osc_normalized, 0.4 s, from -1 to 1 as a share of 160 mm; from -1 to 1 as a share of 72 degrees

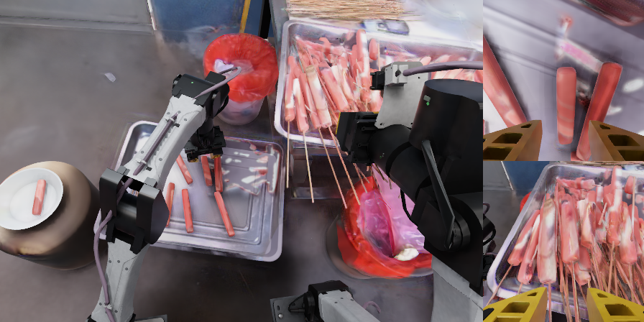R 247 -238 636, 86 -5 -52, -6 -100 0, 27. L 393 4 310, 0 -1 -100, 11 -99 0, 31. Camera -3 4 996, 47 -12 -87, -14 -99 6

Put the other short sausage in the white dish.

[0.000, 0.000, 0.000, 0.000, 0.000, 0.000, 0.41, -0.008, 0.002, -0.222, 0.000, 0.000, 0.000, 0.33]
